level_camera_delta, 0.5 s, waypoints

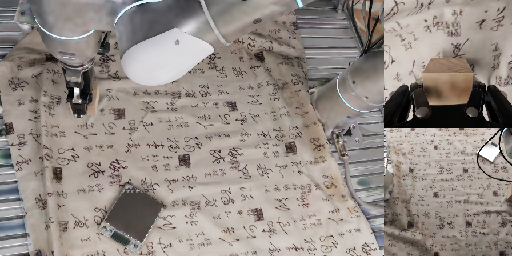R -92 759 357, 1 100 0, 4 0 100, 61. Camera 812, 21 91 37, 97 -23 0

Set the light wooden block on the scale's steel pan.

R498476500500499501460
